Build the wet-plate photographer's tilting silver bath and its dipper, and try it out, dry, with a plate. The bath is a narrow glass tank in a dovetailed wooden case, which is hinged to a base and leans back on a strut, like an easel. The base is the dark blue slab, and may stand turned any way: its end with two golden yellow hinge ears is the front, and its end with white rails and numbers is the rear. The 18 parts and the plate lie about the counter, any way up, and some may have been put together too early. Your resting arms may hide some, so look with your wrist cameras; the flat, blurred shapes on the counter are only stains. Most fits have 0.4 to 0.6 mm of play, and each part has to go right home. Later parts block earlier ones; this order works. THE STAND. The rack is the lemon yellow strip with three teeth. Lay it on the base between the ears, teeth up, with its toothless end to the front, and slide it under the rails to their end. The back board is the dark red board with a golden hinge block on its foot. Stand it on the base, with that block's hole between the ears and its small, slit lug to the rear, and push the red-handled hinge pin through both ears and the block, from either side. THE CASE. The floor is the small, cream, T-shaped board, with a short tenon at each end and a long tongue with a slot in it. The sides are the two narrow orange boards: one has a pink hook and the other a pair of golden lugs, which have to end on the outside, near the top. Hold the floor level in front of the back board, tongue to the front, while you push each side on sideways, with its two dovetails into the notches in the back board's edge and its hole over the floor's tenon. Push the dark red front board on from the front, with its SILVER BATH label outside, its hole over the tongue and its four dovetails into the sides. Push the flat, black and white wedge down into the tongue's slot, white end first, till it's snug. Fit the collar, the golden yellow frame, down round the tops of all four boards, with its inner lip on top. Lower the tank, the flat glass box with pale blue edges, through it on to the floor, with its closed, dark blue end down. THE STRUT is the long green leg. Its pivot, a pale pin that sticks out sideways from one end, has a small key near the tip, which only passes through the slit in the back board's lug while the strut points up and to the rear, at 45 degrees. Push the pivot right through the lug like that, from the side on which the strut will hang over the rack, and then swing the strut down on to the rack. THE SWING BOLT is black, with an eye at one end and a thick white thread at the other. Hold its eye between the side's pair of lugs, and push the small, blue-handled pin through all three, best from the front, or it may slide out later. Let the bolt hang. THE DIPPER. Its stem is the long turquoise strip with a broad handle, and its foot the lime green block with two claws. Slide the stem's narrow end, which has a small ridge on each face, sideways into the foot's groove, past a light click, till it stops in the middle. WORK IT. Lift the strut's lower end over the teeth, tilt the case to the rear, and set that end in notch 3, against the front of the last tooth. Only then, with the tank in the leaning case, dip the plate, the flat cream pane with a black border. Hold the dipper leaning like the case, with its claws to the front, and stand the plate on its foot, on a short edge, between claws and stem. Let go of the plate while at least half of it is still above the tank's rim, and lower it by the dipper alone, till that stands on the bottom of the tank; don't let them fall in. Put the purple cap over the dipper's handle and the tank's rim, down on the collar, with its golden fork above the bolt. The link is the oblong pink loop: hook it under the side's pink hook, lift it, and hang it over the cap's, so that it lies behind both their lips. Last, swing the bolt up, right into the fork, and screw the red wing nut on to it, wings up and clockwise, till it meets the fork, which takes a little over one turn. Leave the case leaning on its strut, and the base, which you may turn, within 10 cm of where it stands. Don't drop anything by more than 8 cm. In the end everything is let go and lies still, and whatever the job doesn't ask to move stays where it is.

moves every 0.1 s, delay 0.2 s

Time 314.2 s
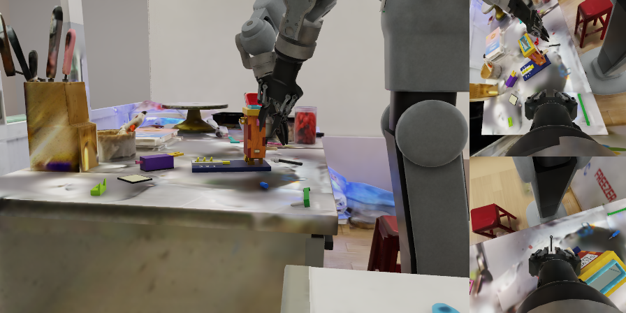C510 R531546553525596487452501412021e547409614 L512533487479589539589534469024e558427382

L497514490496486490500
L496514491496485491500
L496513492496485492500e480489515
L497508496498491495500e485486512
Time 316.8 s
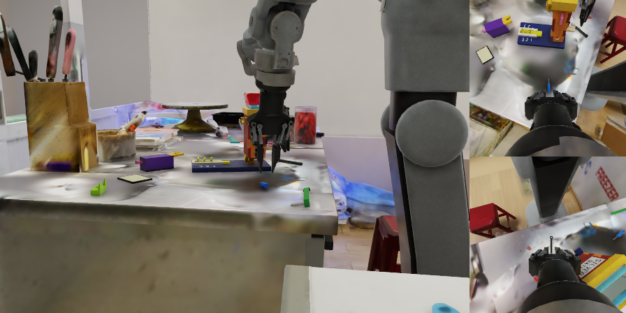C510 R532552552525596487452501412021e545414613 L512552482495597522598501519024e532411406

R503508499e499510503 L501508500e490492517
R502506498 L499505502e490488520
R501506499 L498506499
R501506498 L500507499
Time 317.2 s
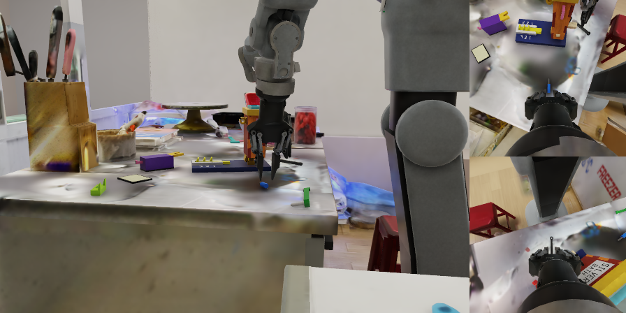C510 R533556552525596487452501412021e544417613 L512555482495597522598501519024e528410411

R501506498 L501506500
R501505499 L500504501e493494514
R501504500 L499504501e493492516
R501505500 L499504499
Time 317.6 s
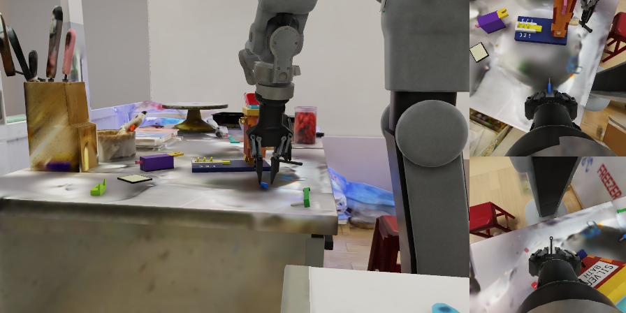C510 R533557551525596487452501412021e543419613 L512558482496597522598500520024e526409414

R502505499e500508503 L500505500
R502504499499499500478e501506503 L501504501500499500476
R501501499499500500478 L500501501500500500476
R500500500500500500488 L500500501500500500485e499497504
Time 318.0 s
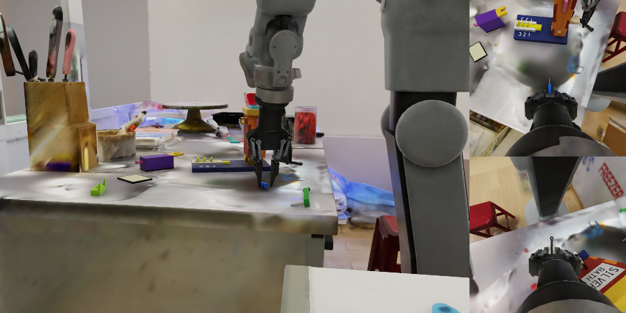C510 R534559551525596487453500412009e543420613 L512559482495598521598501520012e524408418

R500500500500500500494 L500500501500500500492
R500500500500500500494 L500500500500500500492
R500500500500500500494 L500500500500500500492
hold
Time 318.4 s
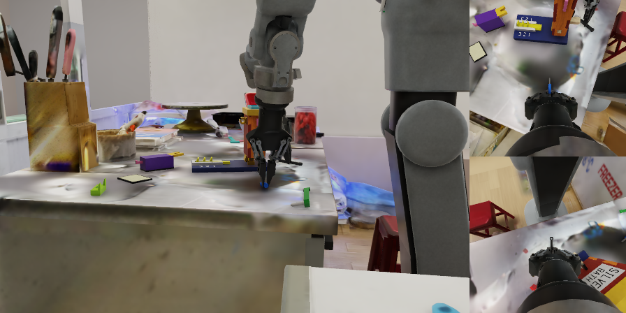C510 R534559551525596486452500412006e543420614 L512559482495598521598501520009e524407419

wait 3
R500492500 L500492500
R500483500 L500484500
R500472500 L501472501
R499465499499501501494 L502465500500499500492
R496471500496505508494 L503464508504492500492
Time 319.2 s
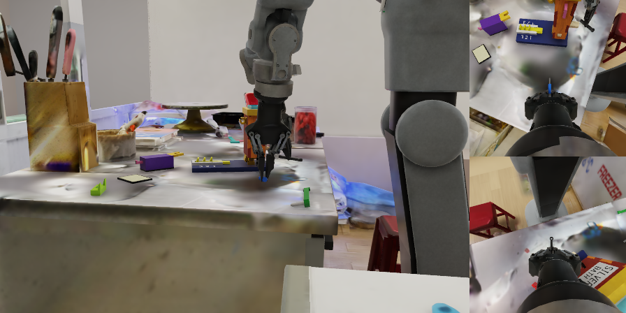C510 R534554551526596487452501412006e546416616 L511553482495598521598501520009e527403417

R494480501494508513494 L506467514506485500492e520481488
R502489502496505507494 L506481510504490500492e510483501
R501490502495505507494e524499525 L507482513504491500492
R494488504493508512494e533500533 L508477517505486499492
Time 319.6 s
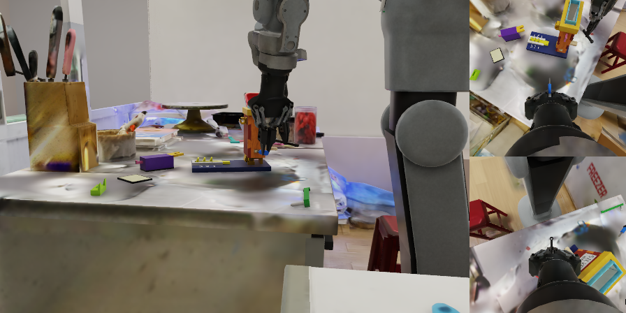C510 R531545552511597480445489417006e556410625 L512540487490596526593499536009e535396411

R498490502495506508494 L507482515505491500492
R499490503495506508494 L508484517505492500491
R493488505493508511494 L510481523506487499491e505491502
R498491505494506507494 L508483521505491499491e503489506
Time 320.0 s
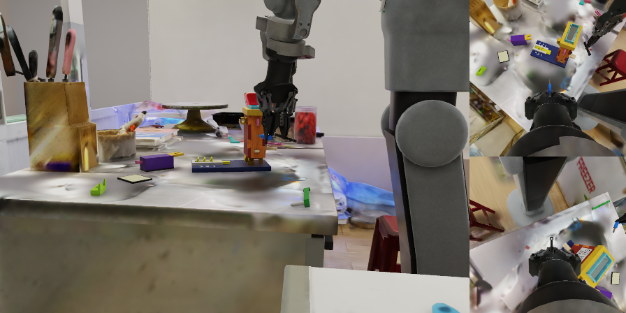C510 R529541554496596473441476423006e565410633 L514533492487595530587496549009e538393410

R497492505494505508494 L509486520505492499491
R491490507493507511494 L509484526507487499491
R496492506494507507494 L510486523505491499491
R495492505494506508494 L511488524505492499491
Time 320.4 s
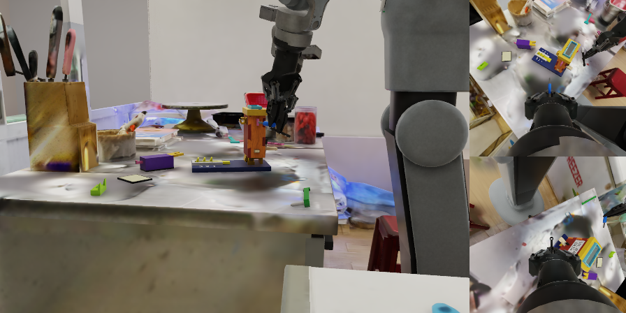C510 R526538557479591465438459433006e578412642 L517525503482592536576490564009e538392411

R490490507492507511494 L511487529507488498491
R495492506493506508494 L512490524506491498491
R494493507493507507494 L511491524506491498491
R490491508492507510494 L511491530507488498491
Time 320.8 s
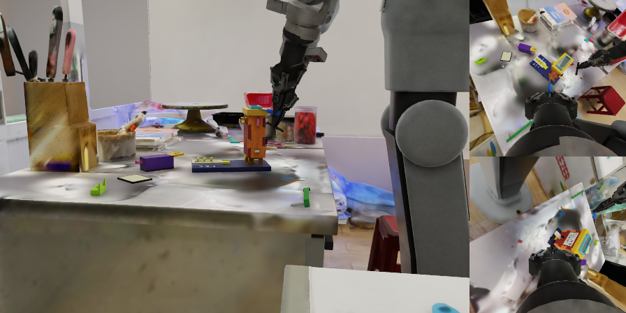C510 R523535560466585460438447442006e590416648 L520521511479589540566483573009e536392413

R493494508494506508494 L511493525506492498491
R494494507493506508494 L511494525506492497491e485516506
R490492507491507510494 L510493531508488497491e480522510
R495497507493506506494 L510495525506492498491
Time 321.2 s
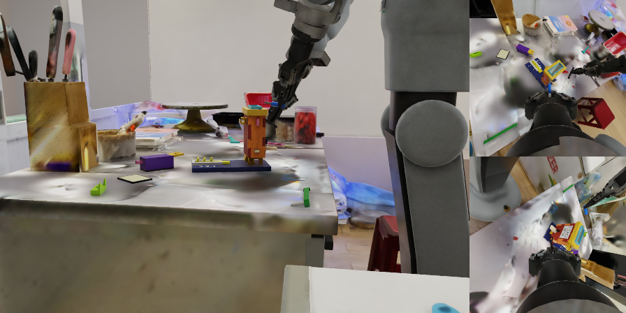C510 R518531563451575455442433453006e601422652 L523518522474586544553474581009e531395417

R493496508492506507494e524517505 L511497525506492497491
R488494510490507511494 L509497532509488496491e477531515
R493498509493506507494 L508499522506492497491e483532505
R494499509493506507494 L508500522507492497491
